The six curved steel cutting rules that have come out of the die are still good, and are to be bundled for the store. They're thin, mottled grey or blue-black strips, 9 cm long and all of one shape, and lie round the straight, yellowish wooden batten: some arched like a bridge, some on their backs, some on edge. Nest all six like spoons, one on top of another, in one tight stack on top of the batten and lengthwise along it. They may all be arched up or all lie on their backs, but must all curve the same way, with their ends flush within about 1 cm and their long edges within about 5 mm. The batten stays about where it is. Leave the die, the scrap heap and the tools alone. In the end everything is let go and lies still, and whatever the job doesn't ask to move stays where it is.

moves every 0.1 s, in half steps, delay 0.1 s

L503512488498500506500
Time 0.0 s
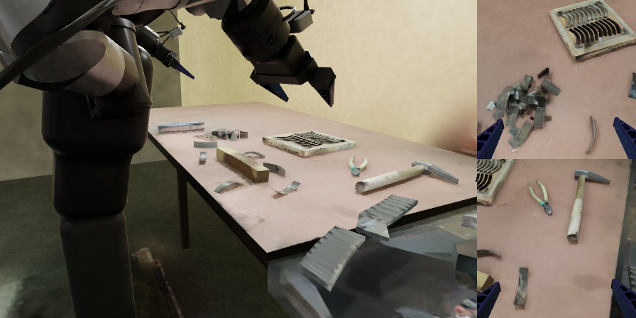C517 R533524421557560556571499429104e452488335 L456521561580557521525501403103e339495538

L508524477498502511500
L515538459499504519500
L516546451498504525500
L516546451496504524500e557488548
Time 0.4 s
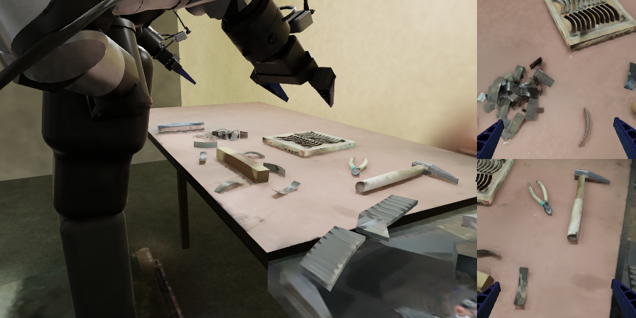C517 R533524421557560556571499429104e452488335 L458526556574565519524502403103e344492542

L515544455497504522500e565490550
L517546449498506525500
L517550446497504527500
L511528469499502516500
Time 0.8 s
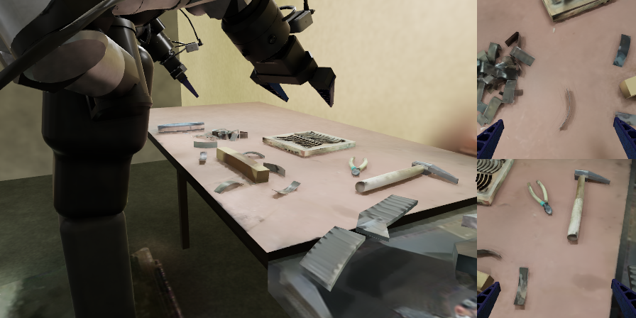C517 R533524421557560556571499429104e452488335 L462536545561577516522503402103e358488552

L510528471499504516500
L515540459496502524500
L515544455496504524500
L515542455496504528500
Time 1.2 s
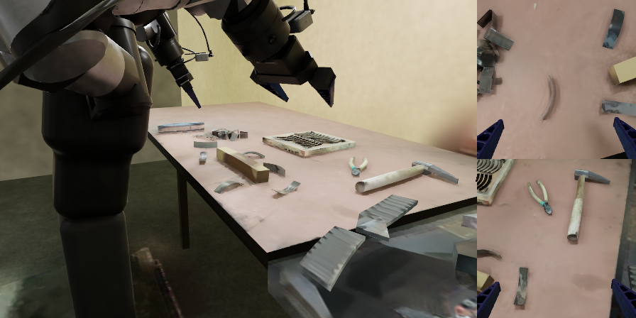C517 R533524421557560556571499429104e452488335 L464544537550586513519504402103e374484557

L514548454494504534500
L512532467496502524500e579482497
L510530471498502525500e577482489
L514536461495504533500
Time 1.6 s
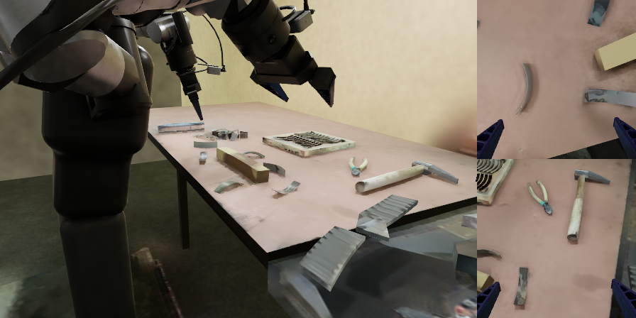C517 R533524421557560556571499429104e452488335 L467552529531595509516504401103e394481558

L514540461493504539500
L512536467494502537500
L511532469494502534500
L509528472495502533500
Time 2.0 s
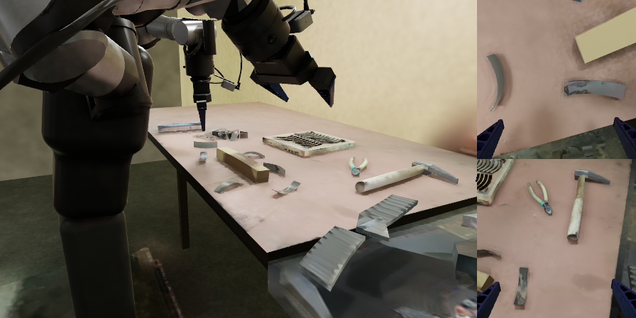C517 R533524421557560556571499429104e452488335 L469559520506600504511504401103e415481553

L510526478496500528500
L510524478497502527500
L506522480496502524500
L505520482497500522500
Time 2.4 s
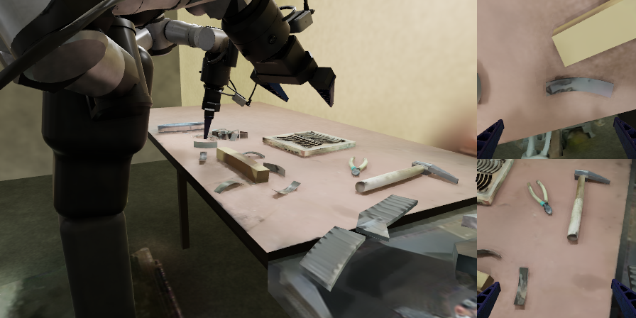C517 R533524421557560556571499429104e452488335 L471565514483599501507502400103e431485546

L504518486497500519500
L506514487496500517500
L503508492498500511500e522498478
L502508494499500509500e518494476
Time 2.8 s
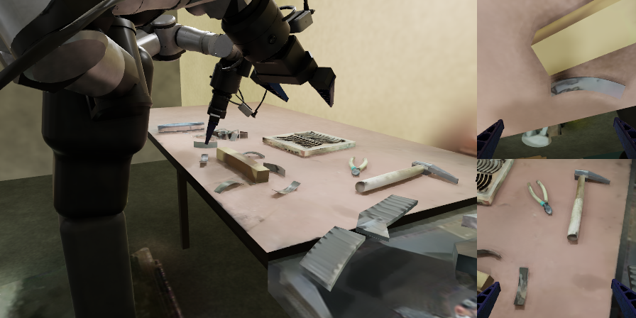C517 R533524421557560556571499429104e452488335 L472567512473596499507501400103e438489542

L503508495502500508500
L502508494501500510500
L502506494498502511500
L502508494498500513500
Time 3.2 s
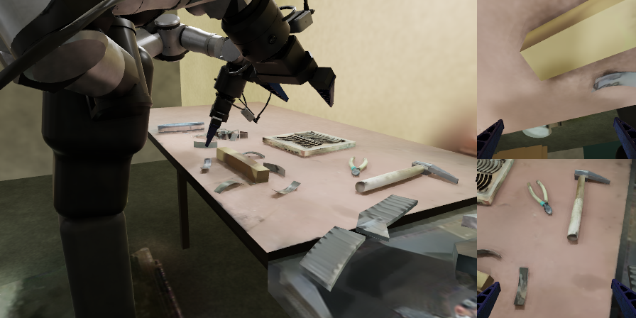C517 R533524421557560556571499429104e452488335 L472569510466594499505501400103e443490537

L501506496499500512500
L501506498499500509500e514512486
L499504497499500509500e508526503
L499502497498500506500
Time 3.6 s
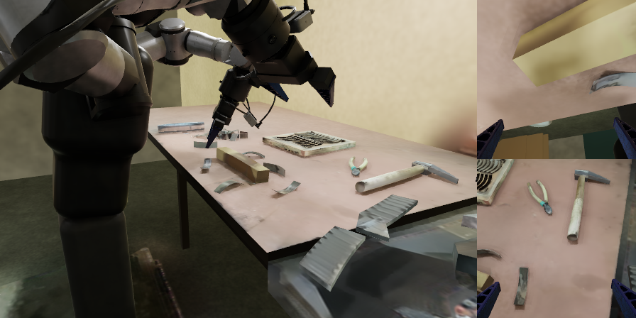C517 R533524421557560556571499429104e452488335 L473569510460592498505501400103e446492534

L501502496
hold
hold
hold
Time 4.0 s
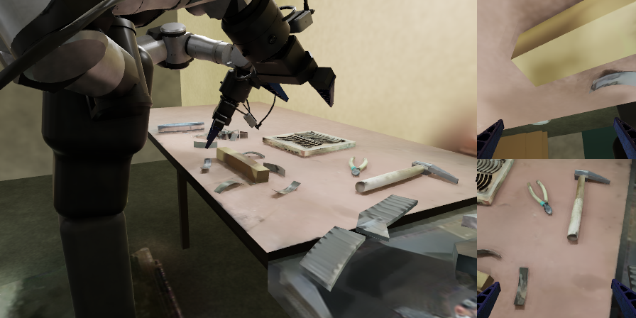C517 R533524421557560556571499429104e452488335 L472570510459591497505500400103e446495535

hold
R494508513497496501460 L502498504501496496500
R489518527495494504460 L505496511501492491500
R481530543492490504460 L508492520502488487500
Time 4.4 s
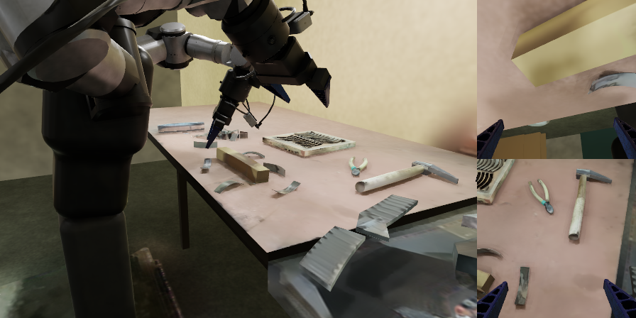C517 R532525424555561556572499431070e455488335 L473569510462592496508500400103e444493537

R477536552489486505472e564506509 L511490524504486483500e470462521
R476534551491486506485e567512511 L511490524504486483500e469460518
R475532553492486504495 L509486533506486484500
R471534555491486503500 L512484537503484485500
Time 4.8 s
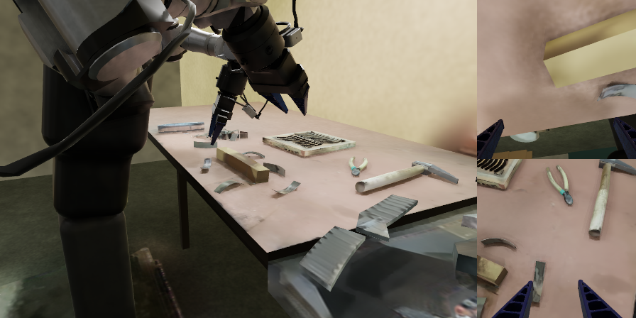C517 R528531433549566557577498436043e465488337 L475568514472596495518500402103e439489541

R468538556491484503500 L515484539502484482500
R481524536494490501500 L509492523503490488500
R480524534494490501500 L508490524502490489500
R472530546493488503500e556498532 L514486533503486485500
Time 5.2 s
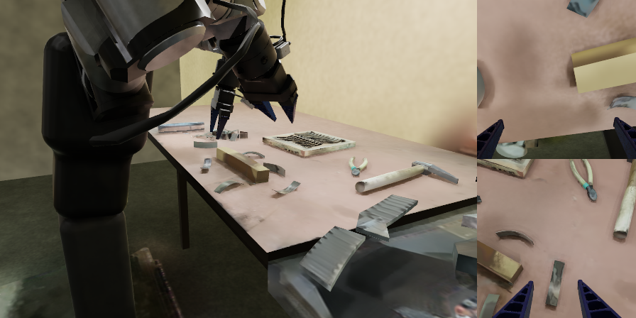C517 R523537443543570557582496443043e475486342 L478565520482598495527500404103e433486545

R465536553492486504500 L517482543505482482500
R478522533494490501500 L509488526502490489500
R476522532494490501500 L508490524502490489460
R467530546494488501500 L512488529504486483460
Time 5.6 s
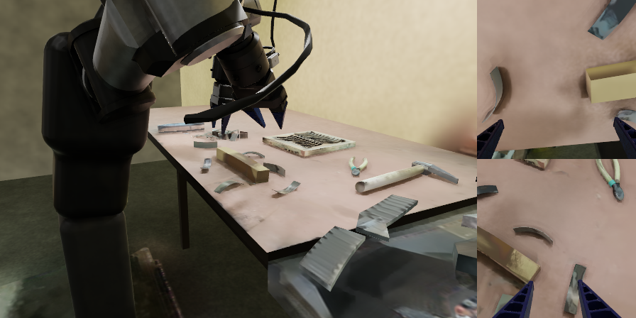C517 R518543451537573557587495450043e485485349 L481562527493600495536498407097e427484549

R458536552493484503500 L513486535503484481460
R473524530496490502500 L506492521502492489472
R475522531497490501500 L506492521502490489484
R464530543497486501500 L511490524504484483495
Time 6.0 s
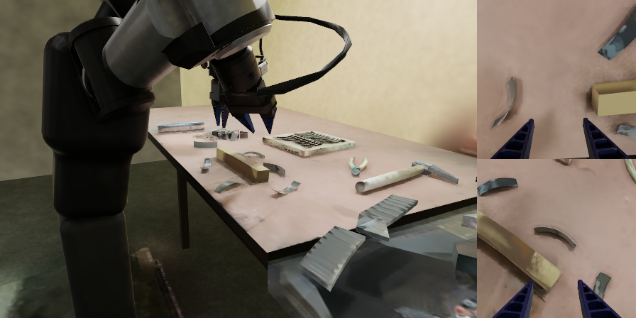C517 R512548460531575558590495458043e493483357 L483560532504600497544496411045e421482552

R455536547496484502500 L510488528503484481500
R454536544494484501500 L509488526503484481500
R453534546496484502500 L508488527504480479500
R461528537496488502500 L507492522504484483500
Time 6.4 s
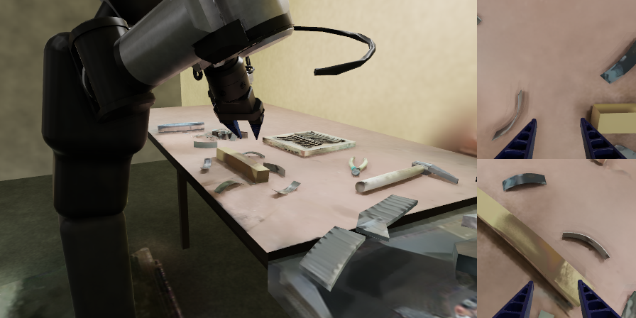C517 R503555470525577559595494468043e501483369 L486558538518598501555491417042e413481554

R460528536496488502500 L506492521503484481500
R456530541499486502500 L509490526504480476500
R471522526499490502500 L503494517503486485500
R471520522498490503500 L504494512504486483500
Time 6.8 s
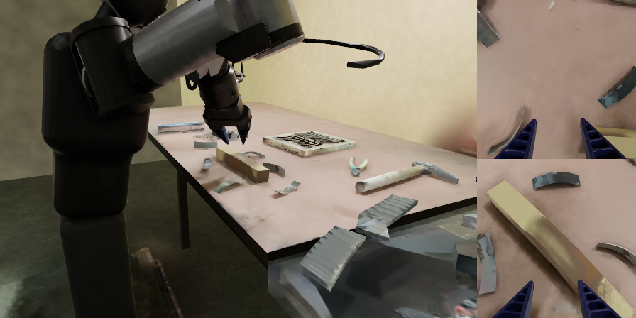C517 R495560477518578560597495477043e507484381 L488556542532595507564484425042e405481557

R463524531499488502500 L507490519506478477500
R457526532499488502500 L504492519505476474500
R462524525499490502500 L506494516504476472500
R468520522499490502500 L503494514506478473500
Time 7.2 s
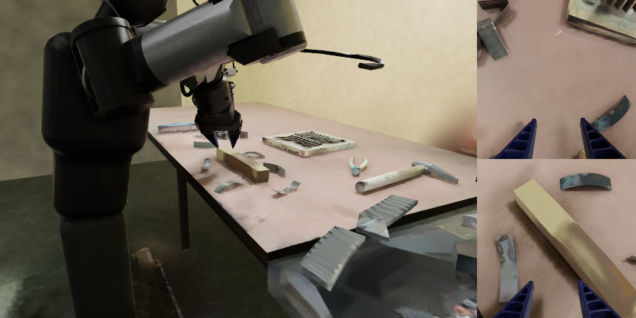C517 R487564483512578561599496485043e510486389 L490554547546587517572474436042e398481558

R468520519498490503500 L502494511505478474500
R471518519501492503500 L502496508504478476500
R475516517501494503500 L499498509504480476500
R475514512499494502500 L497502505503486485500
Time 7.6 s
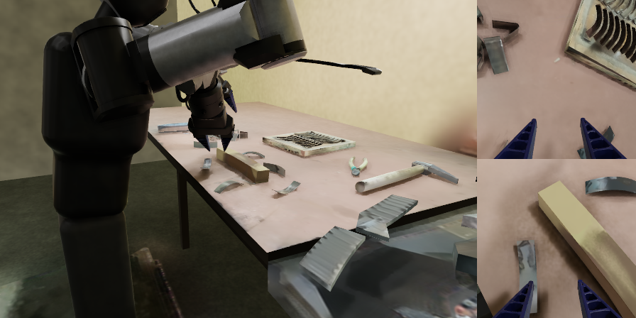C517 R481568487507579561600498491043e511488397 L492552550559576529576461448042e394482558

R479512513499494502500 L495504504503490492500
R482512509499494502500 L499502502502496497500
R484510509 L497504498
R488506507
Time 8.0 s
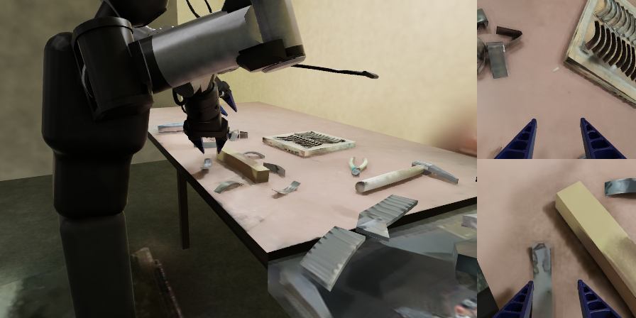C517 R477570490504579561600499495043e512490401 L491552550561571534576457452042e393482559

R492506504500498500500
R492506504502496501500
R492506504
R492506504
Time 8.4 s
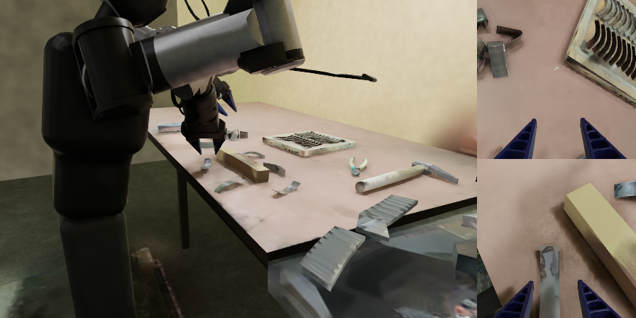C517 R474571491502579562600500497043e512491403 L491552550561572534576458452042e393482559

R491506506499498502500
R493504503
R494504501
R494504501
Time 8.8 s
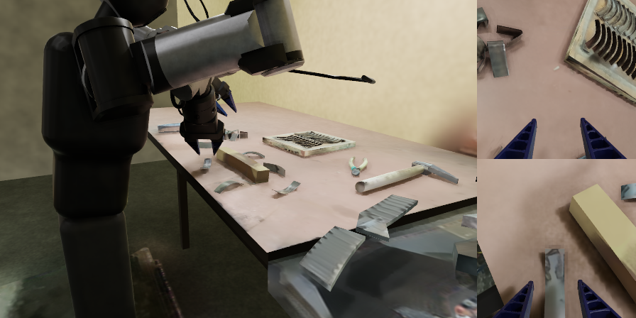C517 R473572492501579562600500498043e512492404 L491552550561572534577458451042e393482559

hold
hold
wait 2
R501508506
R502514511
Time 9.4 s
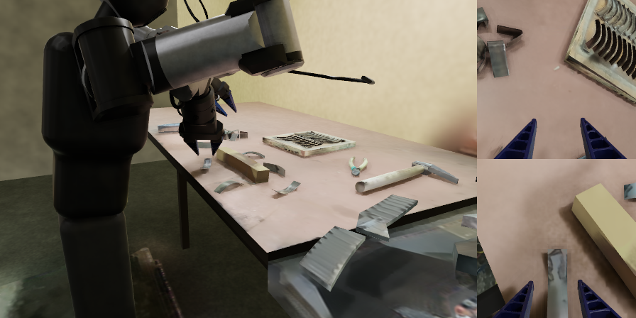C517 R473573492501579562600500498043e513492406 L491552550561572534577458452042e393482559

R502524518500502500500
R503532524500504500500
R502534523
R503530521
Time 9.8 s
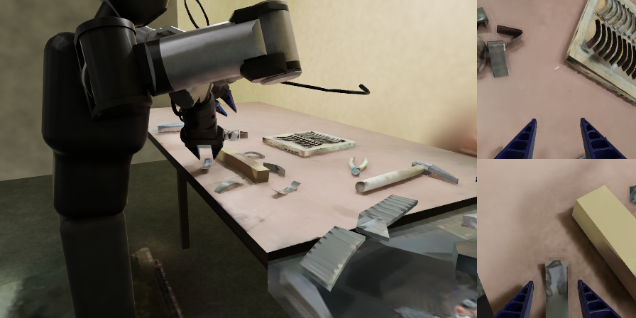C517 R473578496502579562600500497043e513496410 L491552550561572534577458452042e393482559

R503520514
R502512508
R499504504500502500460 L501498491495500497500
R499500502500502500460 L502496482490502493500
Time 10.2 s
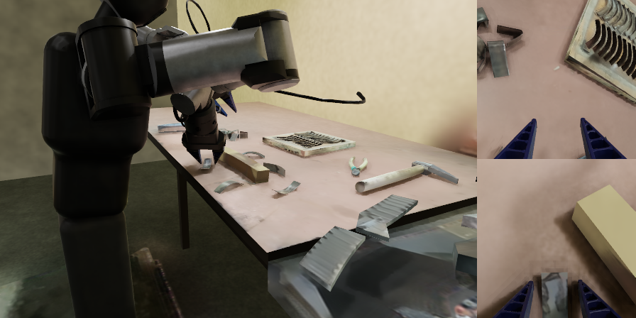C517 R474581499502579561600500496035e513499413 L491552550561572533577457452042e392483559

R500500500500500500473 L503490463480504487500
R499500502500498500479 L503486449472506481500
R500490500500500500479 L503484442470508480500
R502480497500502500479 L504482440468508479500
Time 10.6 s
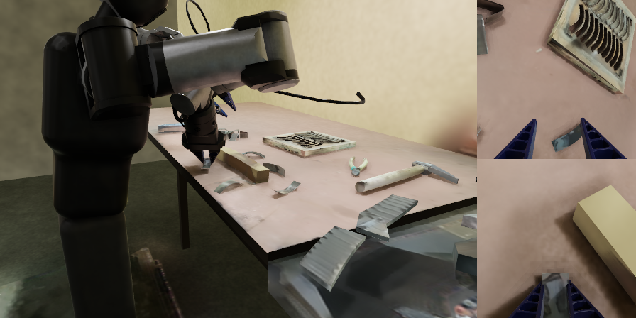C517 R473581499502579561600500496022e513498412 L491550541570569518569440459042e385484559

R515462488500502507490 L505480438468508479500
R527450477497502515490 L503482437467508481500
R542448473497506519490 L502484443471508483500
R547452469497508522490 L501488452475506483500
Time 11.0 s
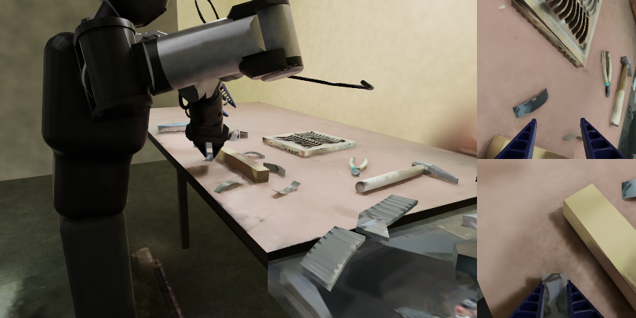C517 R476574495497581559600508495022e513493404 L492547529579561500558424470042e379486559

R542462473498508518490 L499492461478506486500
R544462474497510522490 L498492456477506487500
R546458471496510528490 L502488451474506485500
R542466480498510521490 L501492460481506489500
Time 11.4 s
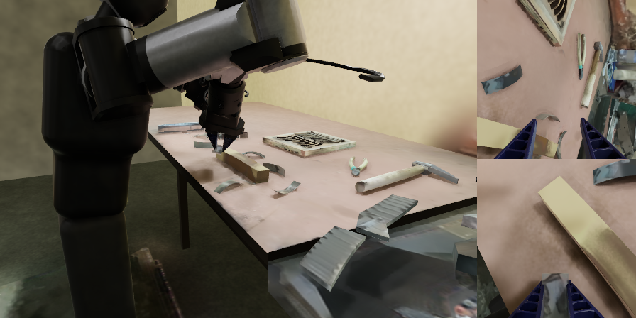C517 R486565487484581556595527488022e511490389 L493543519586548485546413485042e376488559

R538468482496510521490 L499492458477506487500
R540460476492510531490 L502482443470508480500
R550452483494514534490 L498486431466510480500
R545454489494514534490 L498486424464512478500
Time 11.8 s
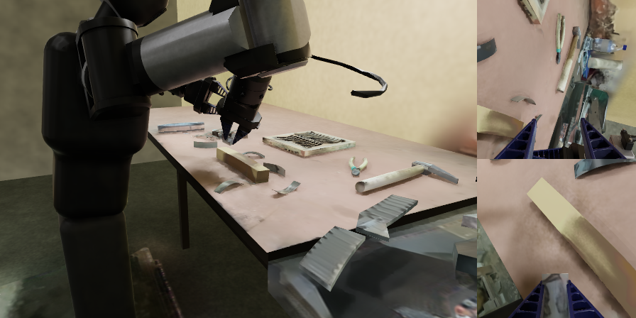C517 R492559482472580553589543482022e510491384 L493541513590538478538408496042e376490560

R537458496492514533490 L497484421461512476500e529544517
R531460501492512533490e504496522 L498482420459512475500e534554520
R526464505494510534490e506496528 L498480424461512479500e536560519
R526468505492512533490 L497484436466510482500e533558515
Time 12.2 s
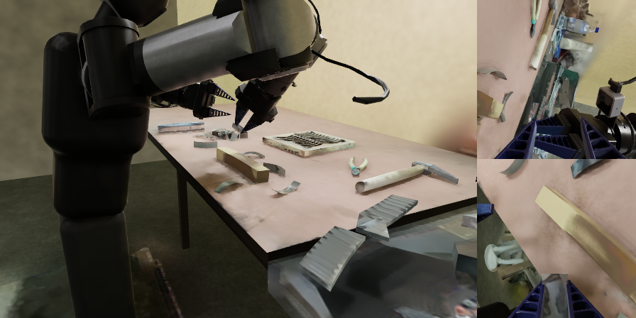C517 R498550481457574552573562472022e511492386 L493538500592519466525404515042e381497563

R521470509492512533490 L498490456476506486500
R517472511492512533490 L499494466481504489500
R514476512492512533490 L502494472484504492500
R511476512492512533490 L502494472485504490500
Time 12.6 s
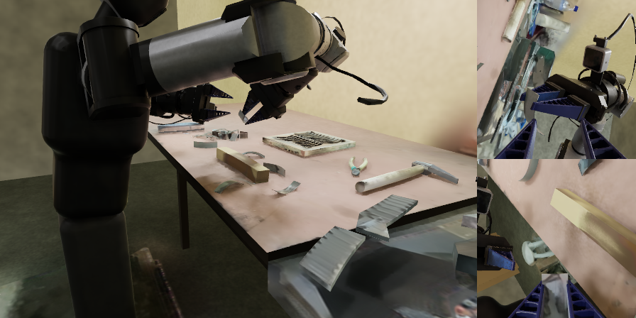C517 R501544482443565551553576462022e513495393 L493536491591503460516406531042e387507565

R509480511493510532490 L502494475487502491500
R511482509494508527490 L502496479487502494500
R507490507496506517490 L501498488493502496500
R506492506497506515490 L501500491495502497500
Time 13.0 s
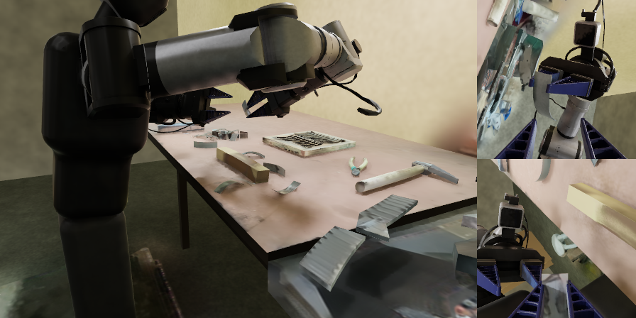C517 R502540484434554552533583455022e514499399 L493534486591494458512409539042e391514565

R502490504497506519490 L502498489493502496500
R504492505497506519490 L503496488493502496500
R504492505496506521490 L502496489495502497500e508518498
R503492507494508523490 L501496488495502497500
